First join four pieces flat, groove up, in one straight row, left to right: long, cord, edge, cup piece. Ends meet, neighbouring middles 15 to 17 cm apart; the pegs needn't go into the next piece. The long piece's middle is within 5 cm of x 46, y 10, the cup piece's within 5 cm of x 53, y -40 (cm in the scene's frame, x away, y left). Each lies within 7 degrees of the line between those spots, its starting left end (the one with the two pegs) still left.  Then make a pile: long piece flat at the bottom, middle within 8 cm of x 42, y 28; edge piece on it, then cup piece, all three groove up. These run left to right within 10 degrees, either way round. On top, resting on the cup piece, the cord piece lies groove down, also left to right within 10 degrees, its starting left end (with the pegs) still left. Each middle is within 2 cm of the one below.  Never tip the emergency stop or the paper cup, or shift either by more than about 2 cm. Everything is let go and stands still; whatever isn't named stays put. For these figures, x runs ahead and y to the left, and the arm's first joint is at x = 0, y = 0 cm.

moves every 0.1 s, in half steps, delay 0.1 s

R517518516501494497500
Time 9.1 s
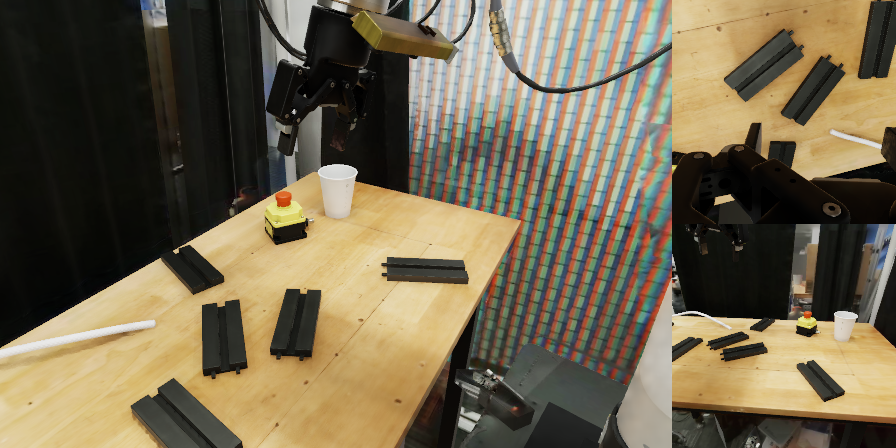C528 R493548389475597499432482428088e604473315

R536536531502486495500
R567564560503476492500
R589584582506468490500
R603598596508464489500
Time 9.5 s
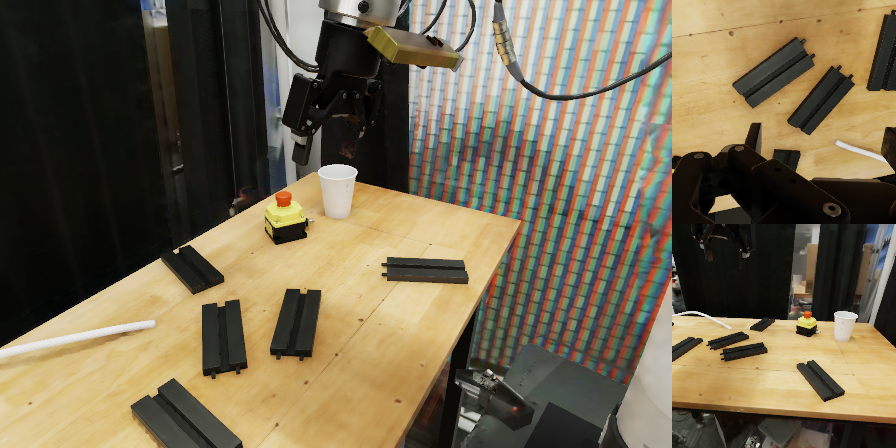C528 R501555395479598497439484422088e603473317

R607604600508462489500
R605604599509460487500
R605604599509458487500
R603604600509458487500
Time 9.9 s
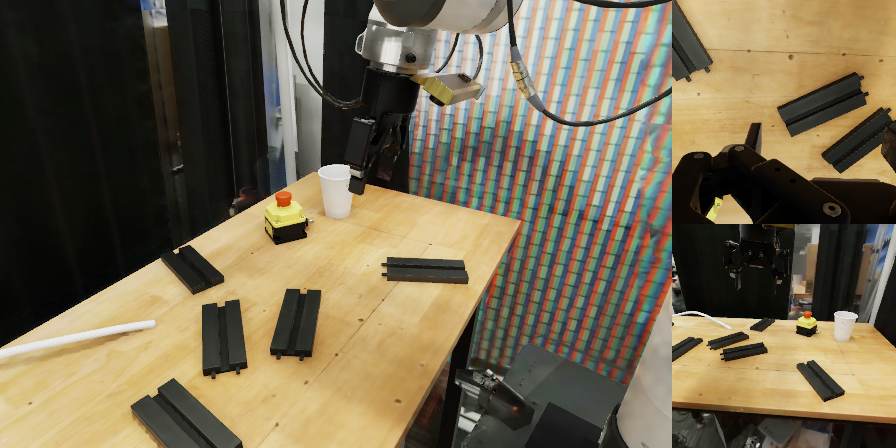C528 R518571409486599496454490412088e600472323

R601604601510458488500
R604604602509458487500
R604604602509458487500
R597610598509458487500
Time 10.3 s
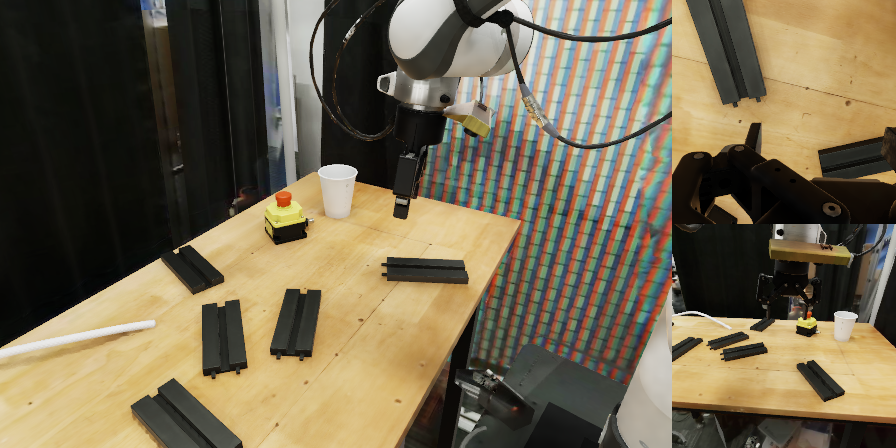C528 R532585421492600496470494405088e595471330

R592616592509460487500
R572616575507466487500
R553616560506472490500
R531596543505482493500
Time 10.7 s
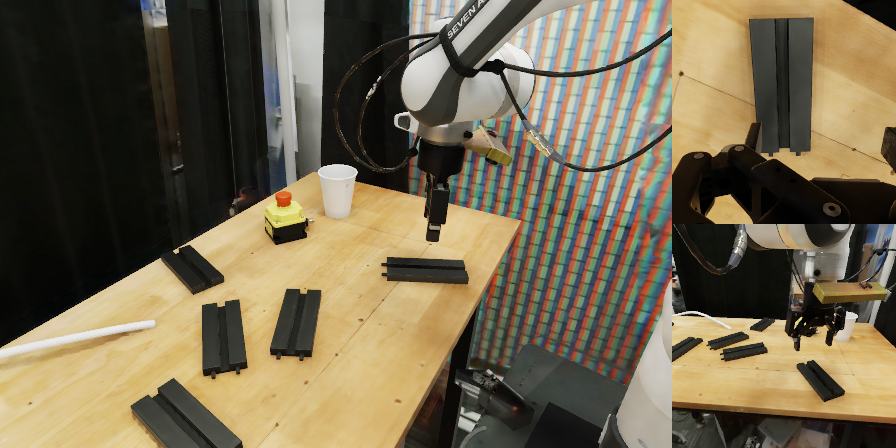C528 R546604434499600498489498401088e585472342

R515578528503490496500
R506546520
R500520518
R497502517
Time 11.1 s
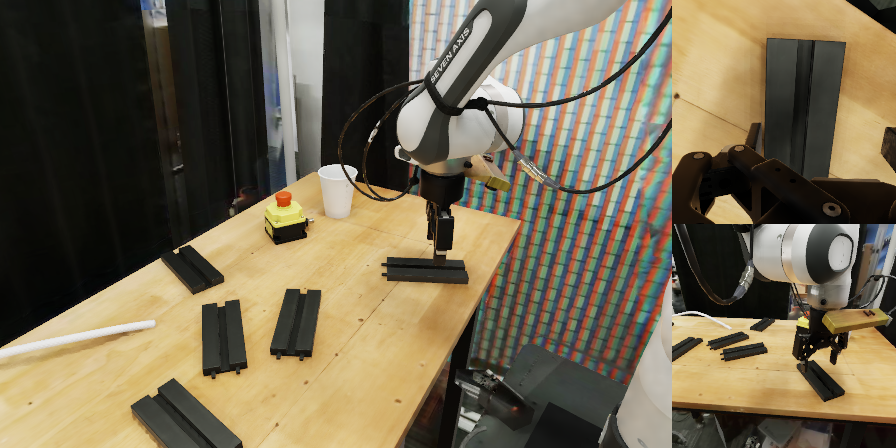C528 R548614435503600498493498400088e578474349

R496494518505498504500
R495492516505500504500
R497492515
R496494513
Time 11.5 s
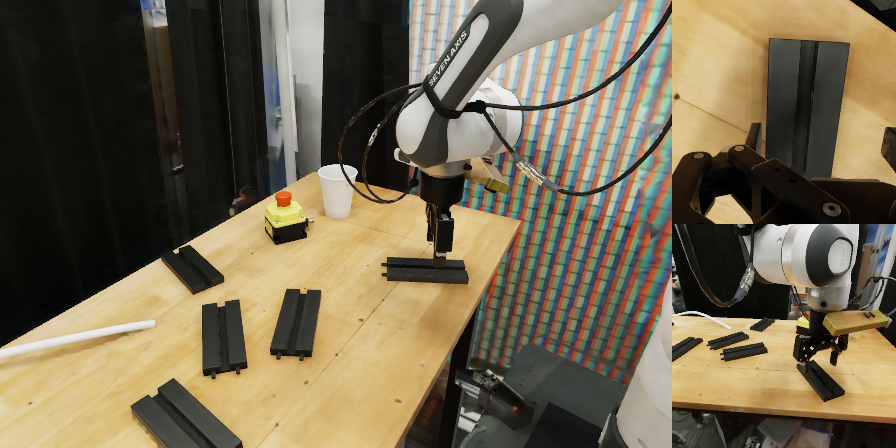C528 R548614436503600498494499400088e578474350

R497494513
R497494513
R497494513
R497494513
R497494513
R499494512
R500494509
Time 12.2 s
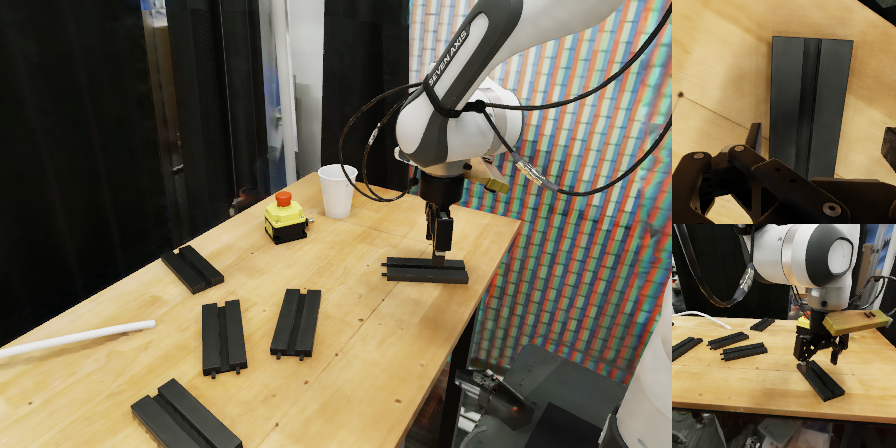C528 R548614437501600500493500400088e578474350

R500496504
hold
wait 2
R498520505
R499544507500502500500
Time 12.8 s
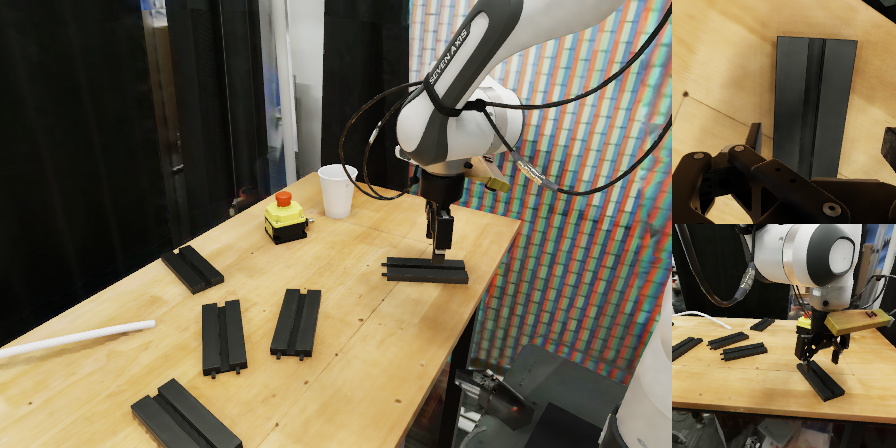C528 R548614437501600500493500400088e577474350

R499562507
R500572504
R499564503
R499552503
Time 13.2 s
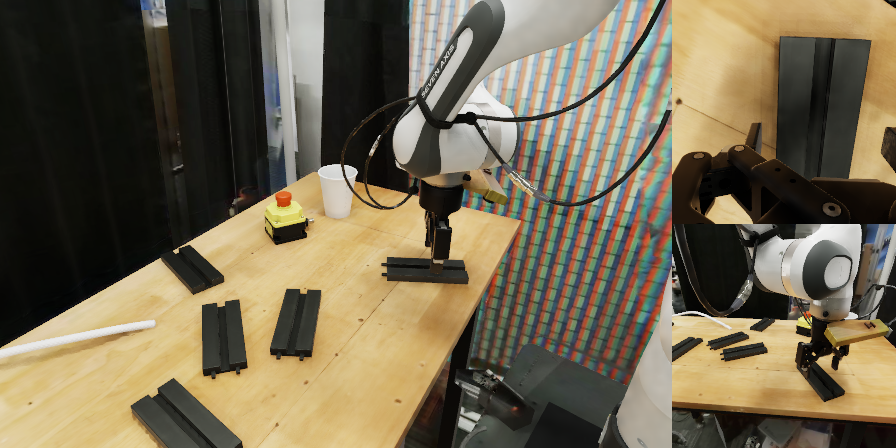C528 R548620438500600500492500400088e574476354

R499532503
R498518505
R496504505500500500460
R496498505500500500460
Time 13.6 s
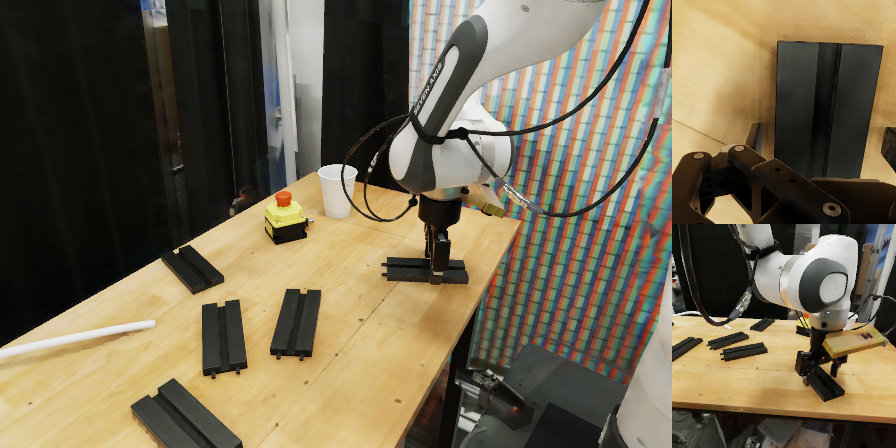C528 R548625438501600500492500400087e571478357

R495498503500500500460
R496500500500500500470
R497480499500500500480
R497458499500500500481
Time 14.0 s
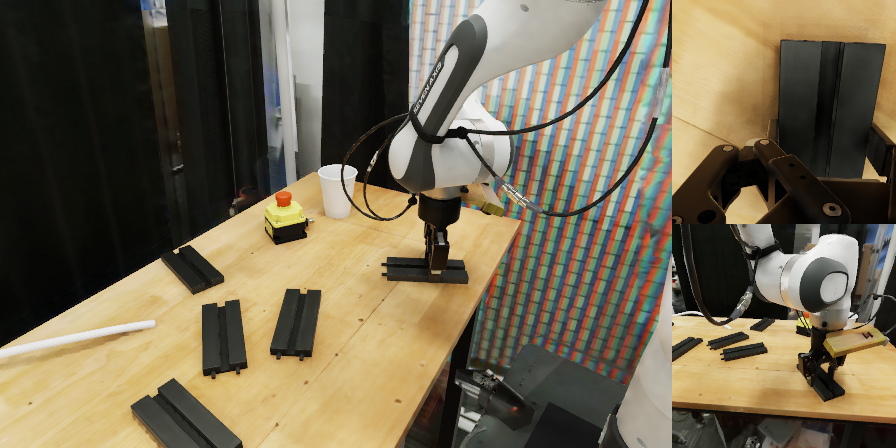C528 R548625438501600500492500400064e571478357

R497444499498500501481
R499438494
R502450490
R505466488
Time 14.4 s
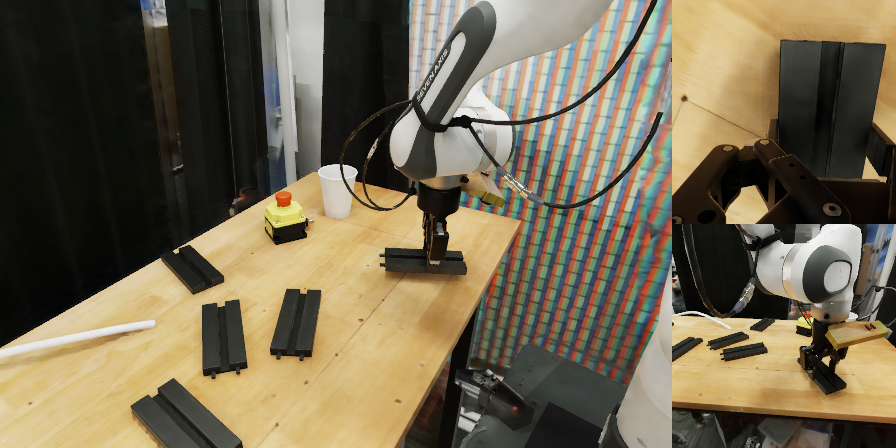C528 R547620440499600501493501400064e573477355

R507480487
R507490487497502495490
R507494487497502495490
R507494487497502495490
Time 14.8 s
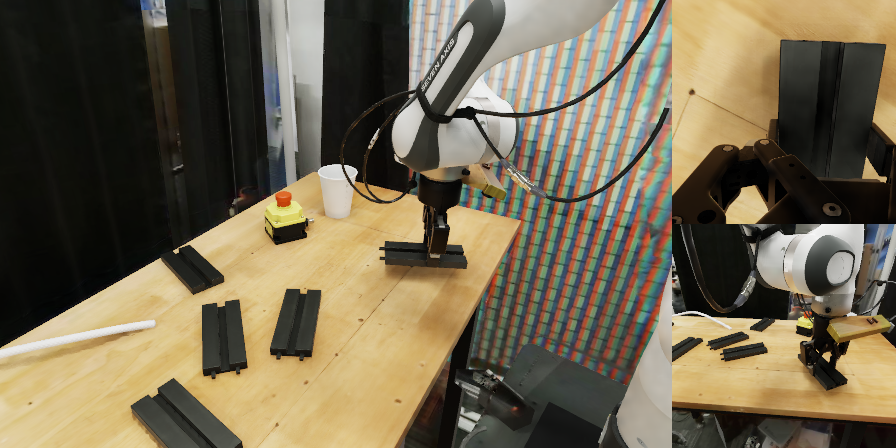C528 R547617440499600501493501400064e575476353

R506494486495502496490
R506494486495502496490
R506494486495502496490
R505492488
R505492488
R505492488
R505492488
R505492488
R504492491
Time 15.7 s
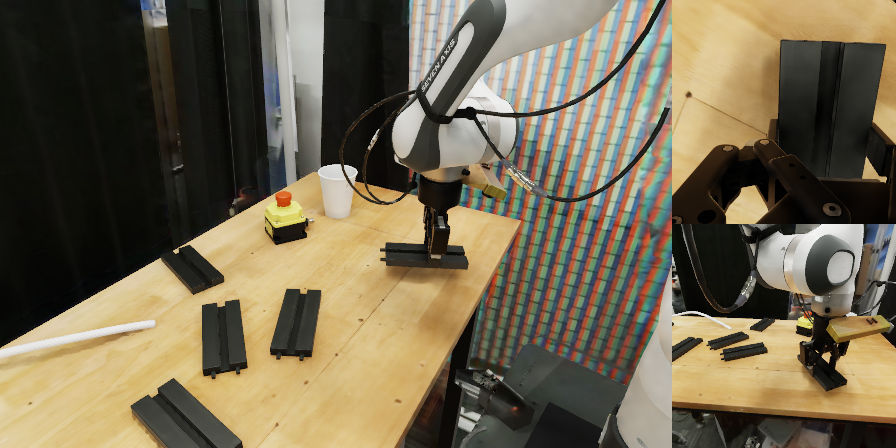C528 R547617439500600500493500400064e575476353

R502492495
R501494497
hold
hold
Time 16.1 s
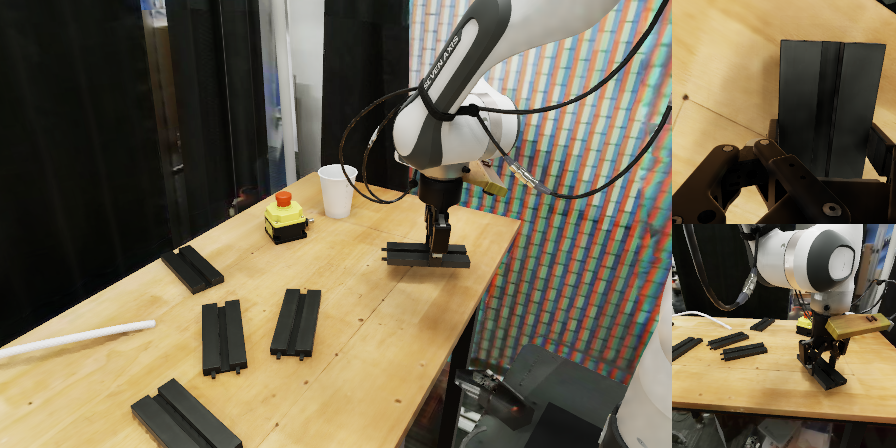C528 R548616438501600499492499400064e576475352

hold
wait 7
R503504519500488500490
R503502537500476500490
R506502569500456500490
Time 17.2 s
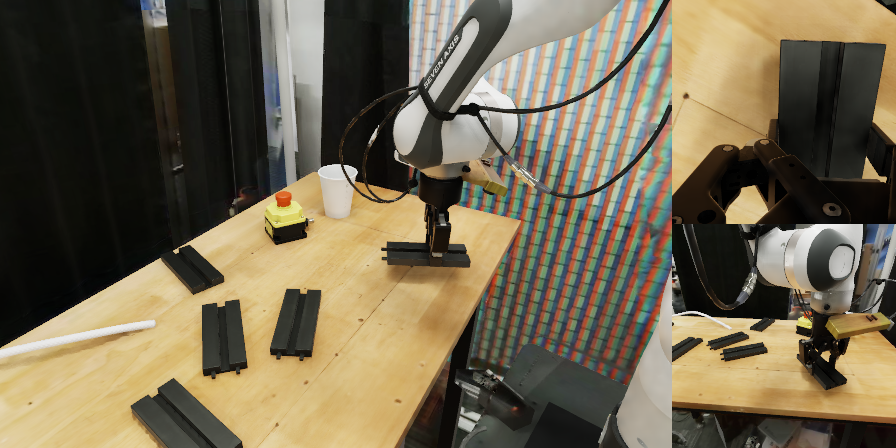C528 R548616439501600500496500400064e575476353

R509504597500440500490
R509506614498430501490
R506510622498426501490
R501514625496424502490
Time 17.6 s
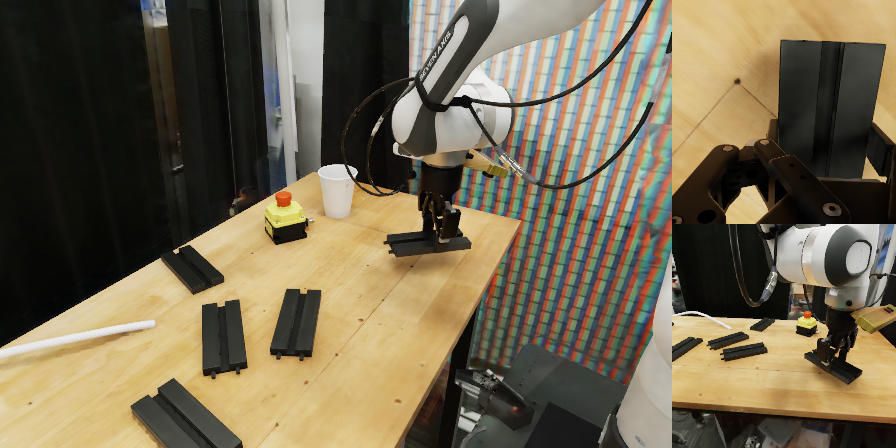C528 R550614450502600501523501403064e573478357

R499516626496422502490
R497518625496422502490
R495518626497422504490
R494522624496424505490
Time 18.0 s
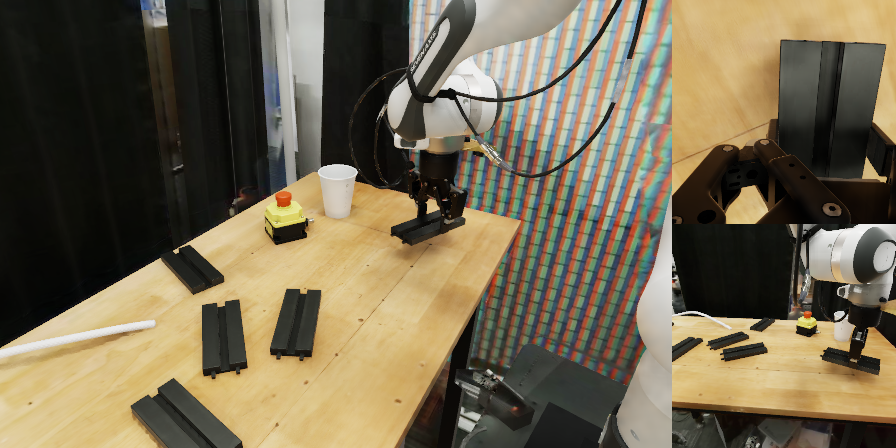C528 R553614469503600502563500422064e570484369

R494524620496426505490
R493540614496448505490
R491556606496470506490
R487564581496486506490
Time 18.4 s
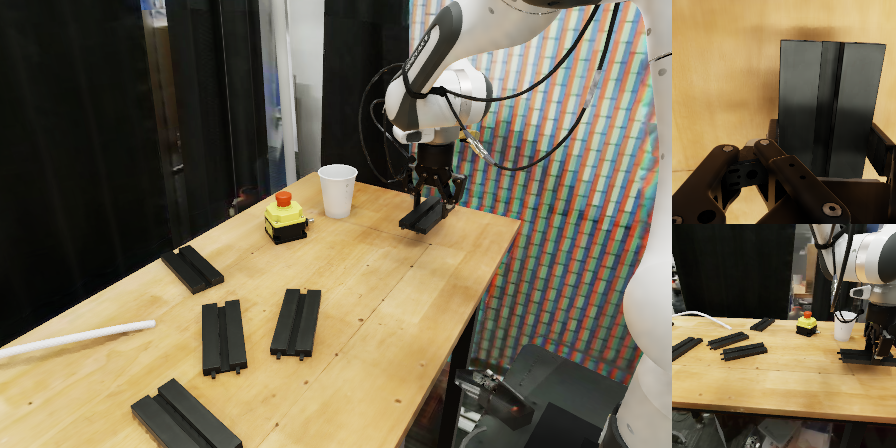C528 R554615482503600502581498442064e568490378

R484566560495492507490
R482550539495494507490
R481532525497496508490
R481518516498496510490
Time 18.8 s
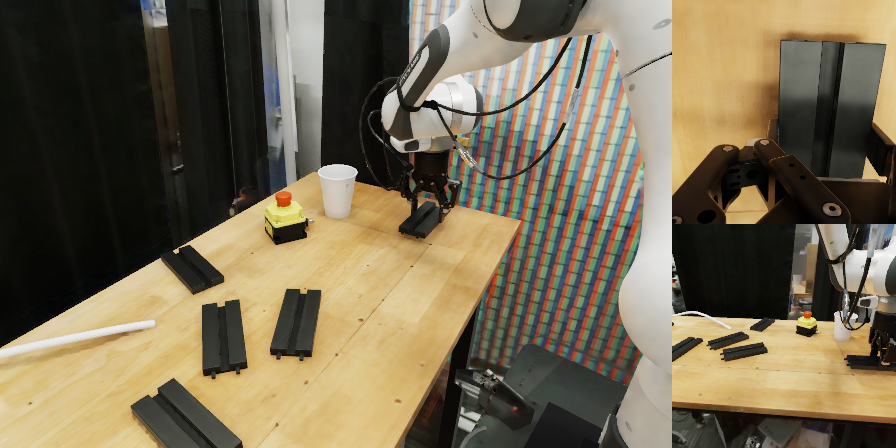C528 R555623490504600501583497445064e567498385

R483510511498498510490
R484508508498498510490
R486510507497498508490
R487510505497498508490
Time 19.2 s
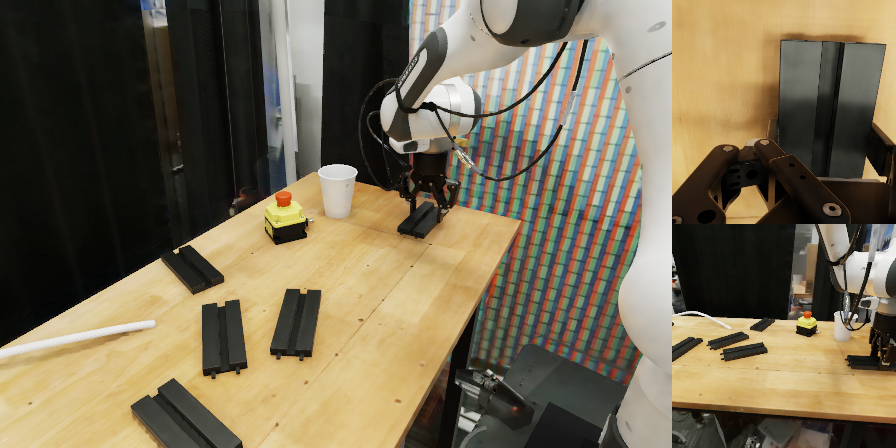C528 R554622491504600501584497445064e567499386

R487512505497498508490
R487512505497498508490
R487512505497498508490
R487512505497498508490
R487512505497498508490
R489510505497498508490
R494508505
R497504504
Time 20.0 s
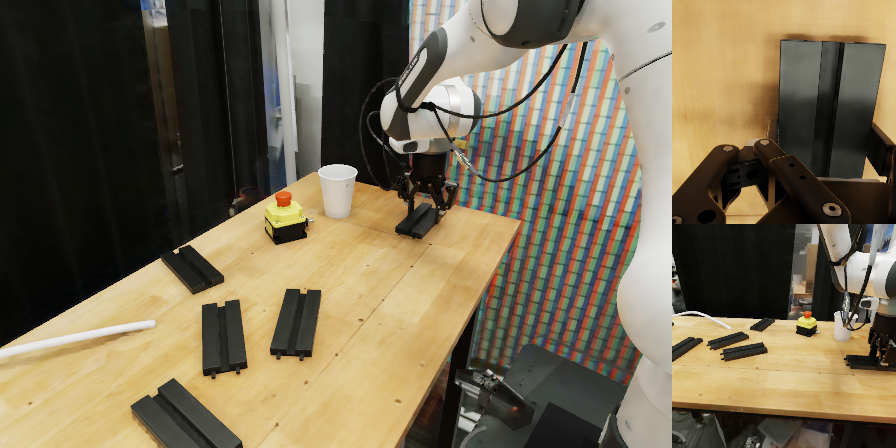C528 R553623491501600500584499446064e567500387

R496502502
R496500500
R496500500
hold
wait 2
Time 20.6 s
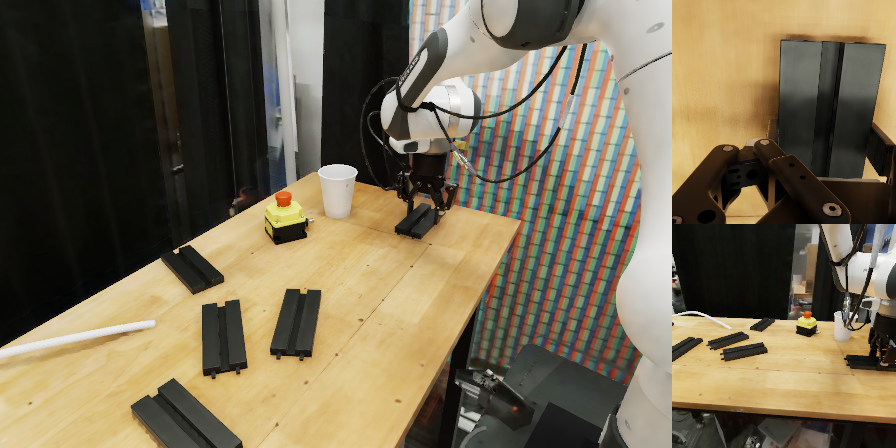C528 R552624491500600500584500446064e567500388

hold
R500506500
R500510500
R500510500
R501510502
R501508502502500499525
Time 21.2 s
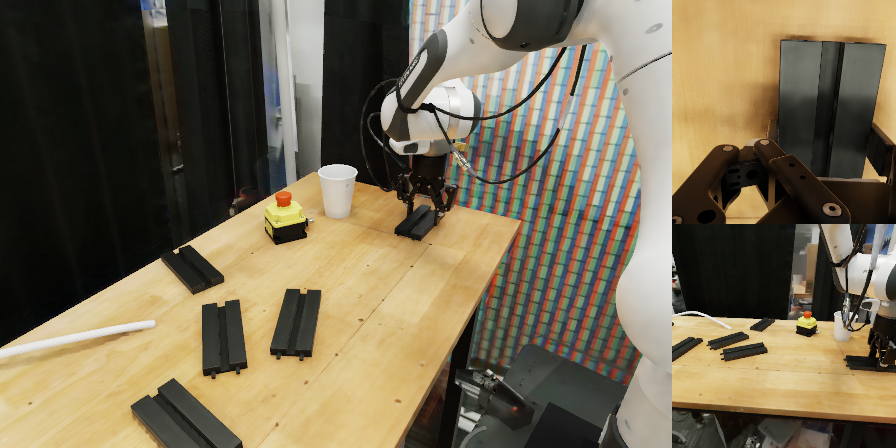C528 R552625491500600499584500446064e567500388

R501508502502500499525
R501508502502500499525
R499506503502500499515
R498472501502500499505
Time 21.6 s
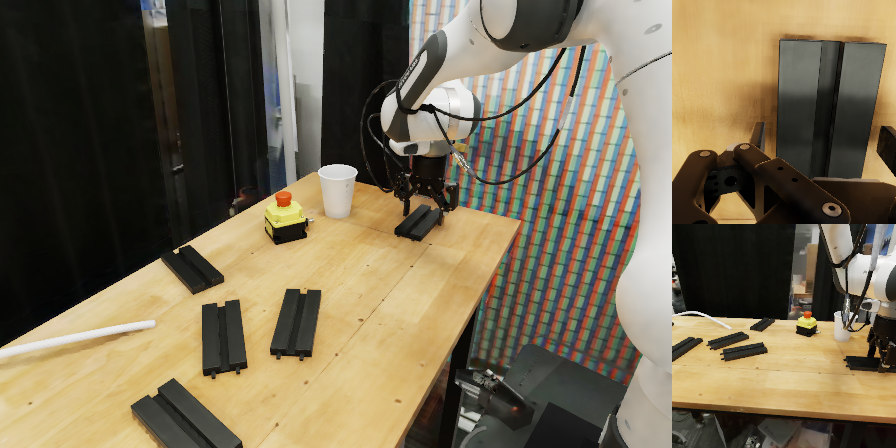C528 R553625491500600499584499446086e567500388

R495438498
R471412461502494499500
R447394419500486500500
R419416373501480497500
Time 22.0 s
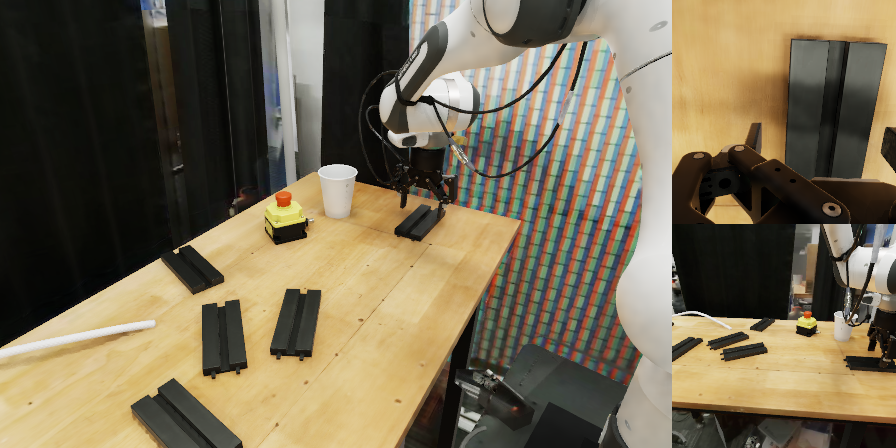C528 R549617491499600500585501448088e567497384

R407446336500476496500
R404474316500476496500
R407490314502478495500
R414494319504478495500
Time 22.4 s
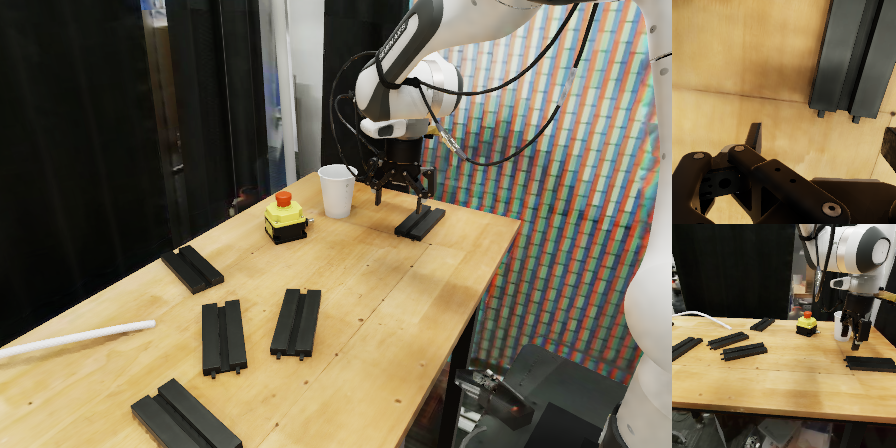C528 R533611473499600498591501459088e566488374

R416492323507478496500
R418490326508478498500
R417488329508478498500
R417488333508478498500
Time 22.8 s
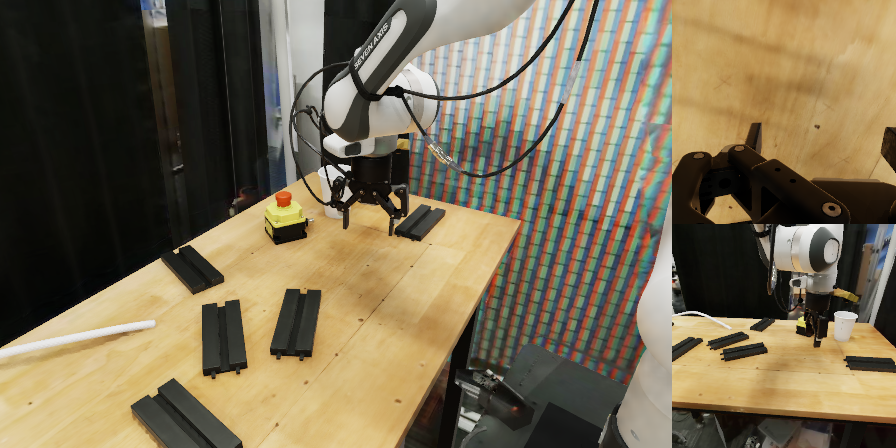C528 R513611445499600497596500473088e565481361

R418490335508478498500
R418492340508478498500
R418494344509478500500
R429500361509482500500
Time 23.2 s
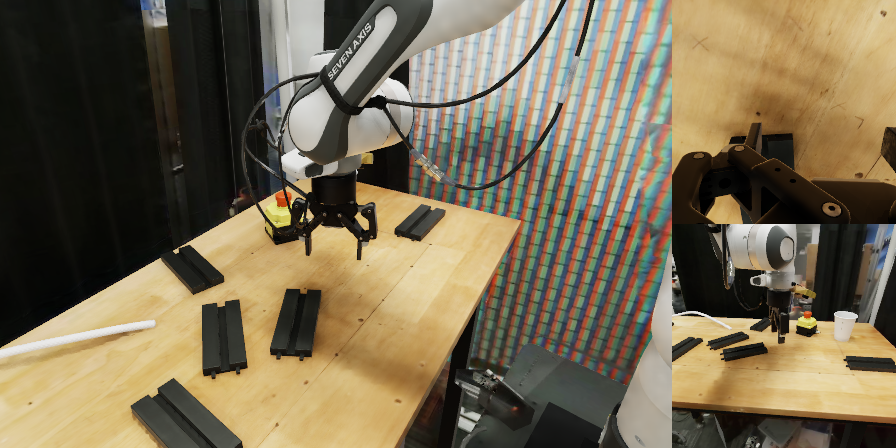C528 R496610421500600497599499486088e565478353

R440506378509484500500
R461514410509492500500
R476520436507496501500
R496516466507500501500
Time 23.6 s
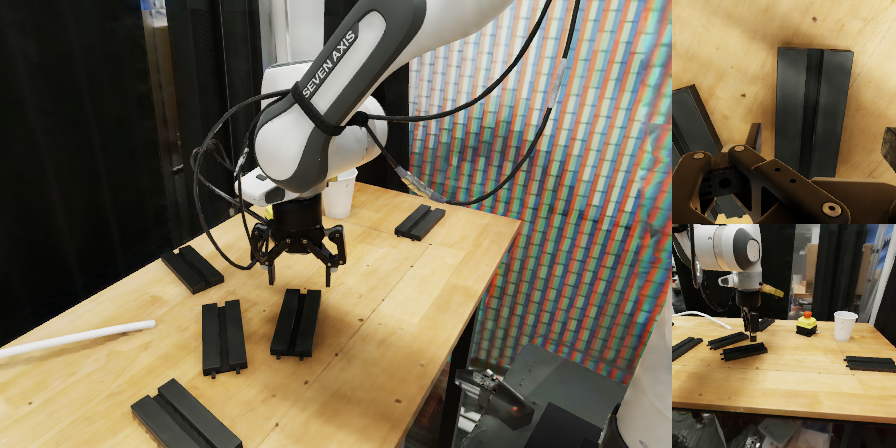C528 R485612404500600497600500493088e563477349

R506510486507502501500
R512508496507502501500
R513506498507502501500
R513506498507502501500
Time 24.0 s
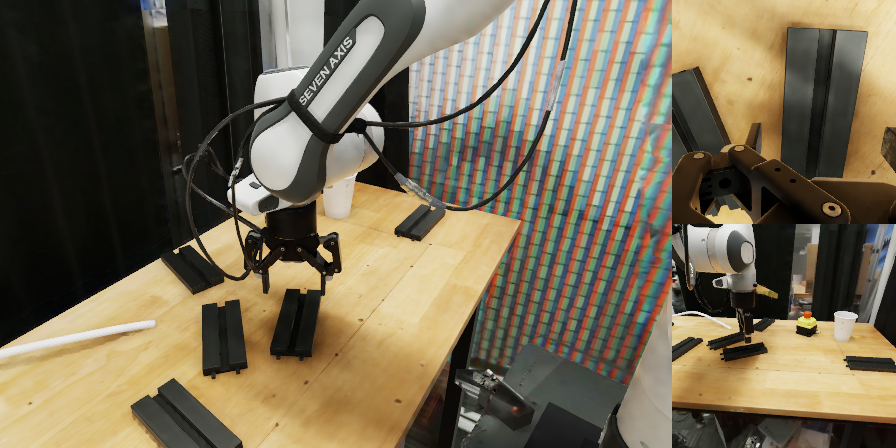C528 R485613403500600497600500494088e563477348

R513506498506502499500
R513506498506502499500
R513506498506502499500
R513506498506502499500
R513506498506502499500
R510504497507502501500
R507500496
R505496497
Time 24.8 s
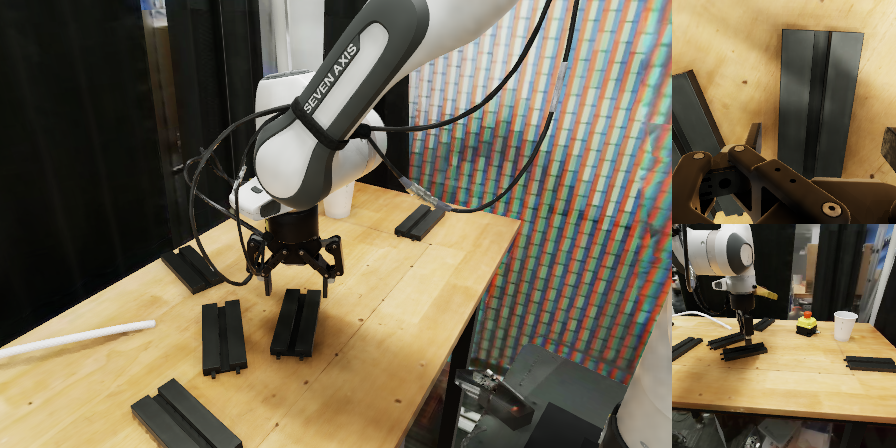C528 R486614403501600500600499493088e563477348

R504494498
R504492500
R504492500
R504492500
R504492498
R504492500
R504492498
R504492498
R504494498
R504494498
R504494498
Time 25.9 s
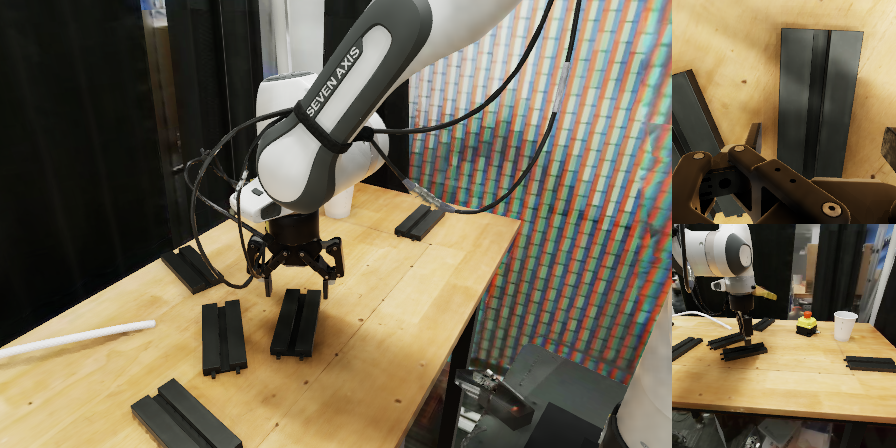C528 R486614402500600500600500493088e563477348

R502518504
R500540509
R500558509
R497572508
R495566507
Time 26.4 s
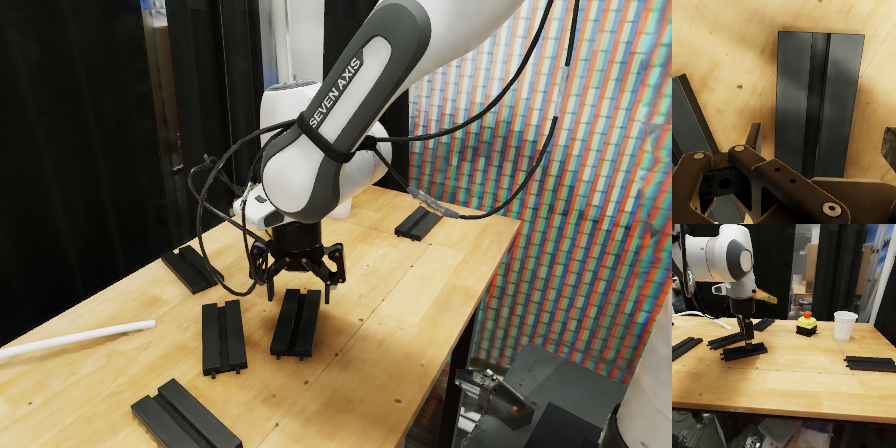C528 R486618403500600501600500493088e561478349

R494556505
R494536505
R492520506
R492504506500502500460
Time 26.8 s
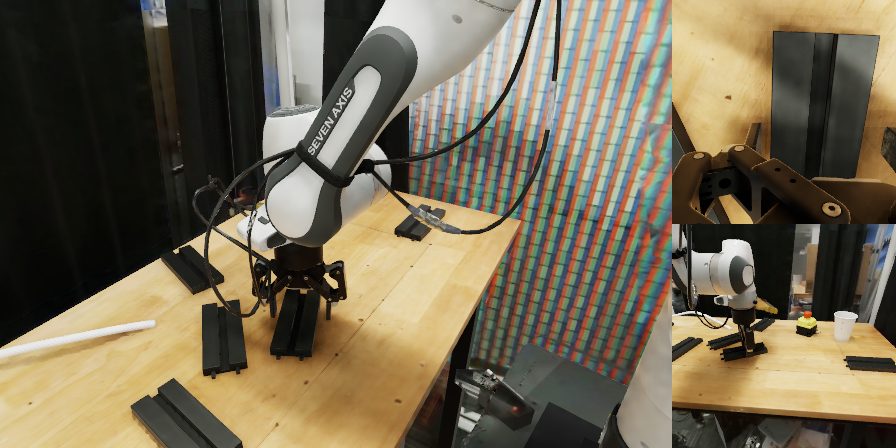C528 R487625403500600501600500493088e558480352

R490496507500502500460
R492496506500500500460
R492496506499500498470
R492476506499500498480
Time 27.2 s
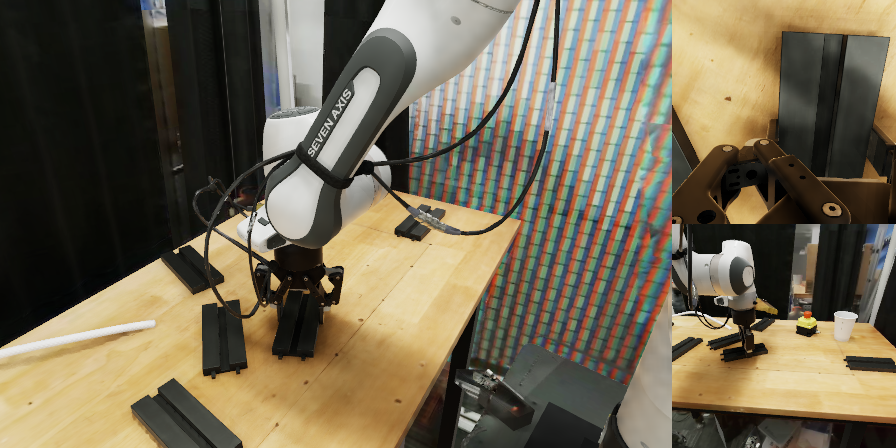C528 R487625403500600501600500492064e557480353

R492454506499500498481
R494442505499500498481
R497436504
R500450500
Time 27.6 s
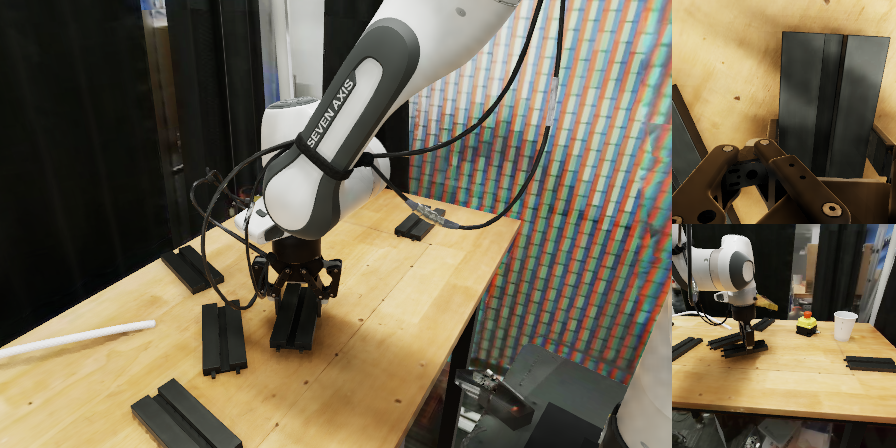C528 R486620404499600502600501492064e559479351

R501468497
R500484496
R500492496
R500496496
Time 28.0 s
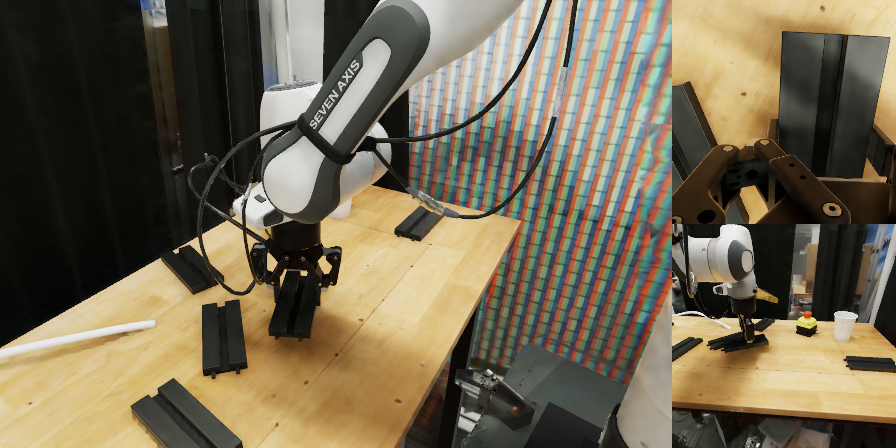C528 R486617404499600503600501492064e561478349

R500496496
R500496496
R500496496
R500496496
R496494497
R495494498
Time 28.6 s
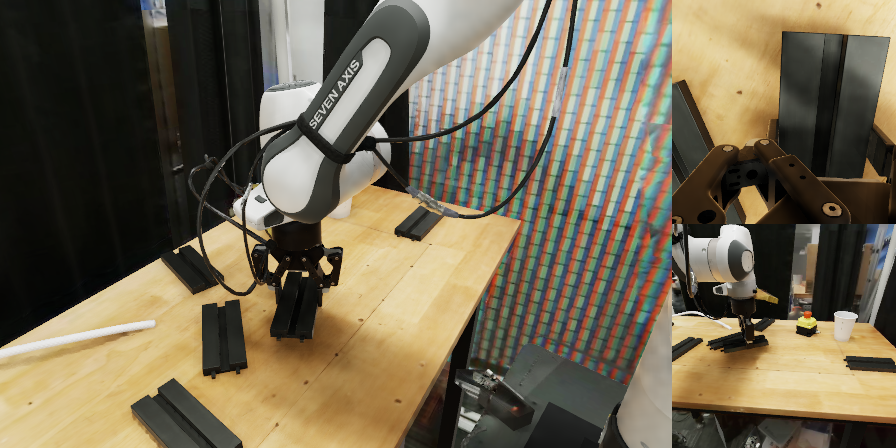C528 R486617404501600502600500492064e561478349

R495496498
R495498498
R495498498
R495498498
R514492520498508501490
R533488542498514501490
R565484579498526501490
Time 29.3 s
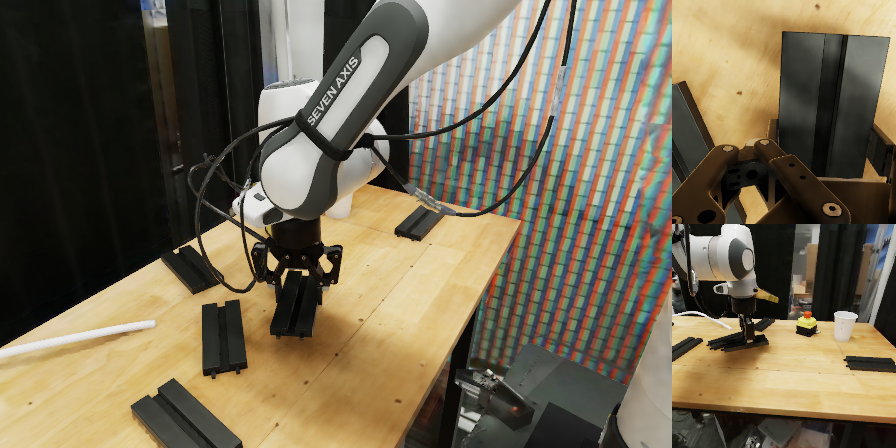C528 R487616405501600501600499491064e562478349

R591480608498534501490
R608484624498540501490
R613488629498542501490
R612494627499542503490
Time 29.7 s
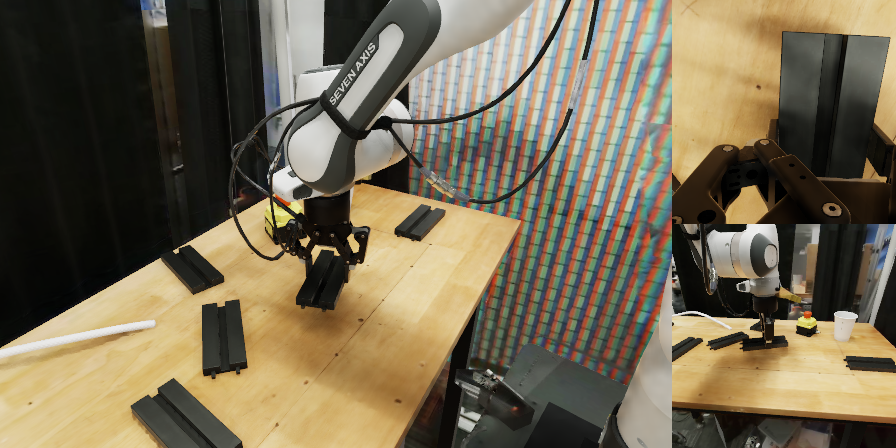C528 R500614421501600501596499474064e565477352

R608498624499540503490
R603510623496536502490
R597524623496534502490
R577548607496522502490
